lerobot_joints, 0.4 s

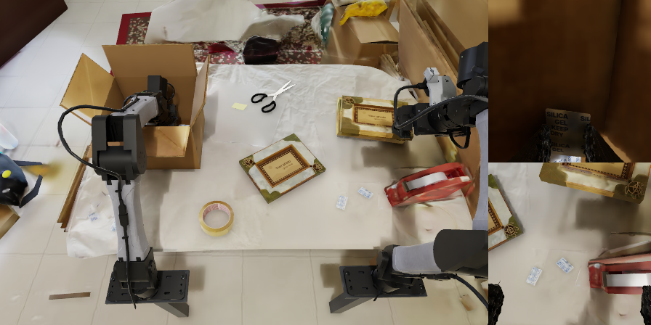R joints -12 77 99 -85 -7 -12, 274 -349 306, 45 3 -89, 2 -100 -2, 94. L joints 0 131 100 -34 1 -89, 538 305 24, 42 -2 -91, 91 -2 42, 24. Camera -162 49 844, 55 0 -84, -2 -100 -1
{"right_j1.pos": -12.4, "right_j2.pos": 77.2, "right_j3.pos": 98.7, "right_j4.pos": -85.1, "right_j5.pos": -6.7, "right_j6.pos": -12.1, "right_grip.pos": 100, "left_j1.pos": -0.5, "left_j2.pos": 131.0, "left_j3.pos": 100.1, "left_j4.pos": -33.7, "left_j5.pos": 0.6, "left_j6.pos": -89.4, "left_grip.pos": 25}

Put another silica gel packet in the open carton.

{"right_j1.pos": -12.4, "right_j2.pos": 77.2, "right_j3.pos": 98.7, "right_j4.pos": -85.1, "right_j5.pos": -6.7, "right_j6.pos": -12.1, "right_grip.pos": 100, "left_j1.pos": -0.3, "left_j2.pos": 131.2, "left_j3.pos": 100.7, "left_j4.pos": -34.2, "left_j5.pos": 0.4, "left_j6.pos": -89.4, "left_grip.pos": 19}
